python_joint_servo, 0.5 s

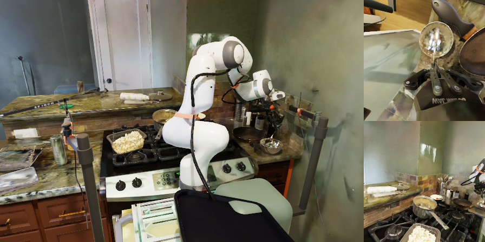R joints -33 18 -28 -114 -19 138 26, 274 -586 125, -23 -33 -92, 91 25 -32, 7. Camera -775 261 653, 90 -24 -37, -26 -97 0
arm.servo_j([-0.573, 0.315, -0.490, -1.983, -0.325, 2.414, 0.457])
arm.gripper.move(0.007)

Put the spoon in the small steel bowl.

arm.servo_j([-0.605, 0.405, -0.472, -1.961, -0.270, 2.496, 0.439])
arm.gripper.move(0.000)
